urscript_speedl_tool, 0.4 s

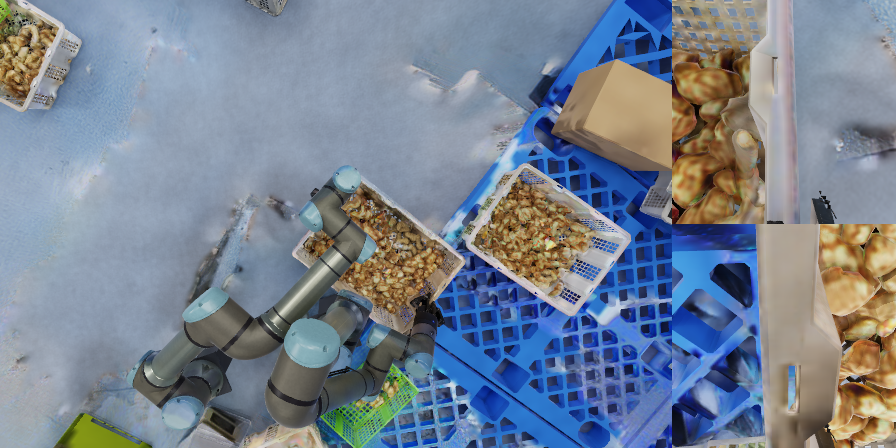R 341 1401 -440, 30 88 37, -77 0 64, 15. L -23 1419 -141, -23 91 -36, -77 6 63, 16. Camera 1749, 1 99 -13, 100 -1 0

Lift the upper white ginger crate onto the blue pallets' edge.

speedl(in_tool([0.018, -0.055, 0.000, 0.03, -0.01, 0.05]), a=5) # right
rq_move(255) # right
speedl(in_tool([-0.016, -0.054, 0.007, -0.03, 0.00, 0.06]), a=5) # left
rq_move(254) # left
